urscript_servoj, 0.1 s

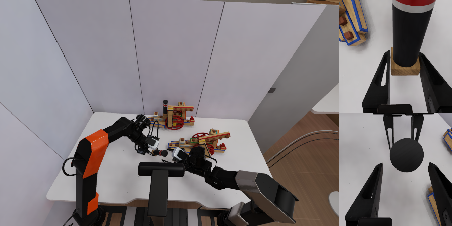R joints 51 86 -36 -33 8 -17, 228 -13 173, 46 83 -32, 89 -42 19, 55. L joints -34 112 -97 56 -31 80, 268 50 125, -10 -57 -81, -89 41 -19, 31. Camera -100 -13 808, 70 -1 -72, 3 -100 4
servoj([0.8934, 1.5015, -0.6245, -0.5749, 0.1406, -0.2951]) # right
rq_move(111) # right
servoj([-0.5942, 1.9470, -1.6908, 0.9719, -0.5409, 1.4009]) # left
rq_move(172) # left

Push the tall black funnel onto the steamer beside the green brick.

servoj([0.8987, 1.5650, -0.6316, -0.6377, 0.1429, -0.2923]) # right
rq_move(254) # left
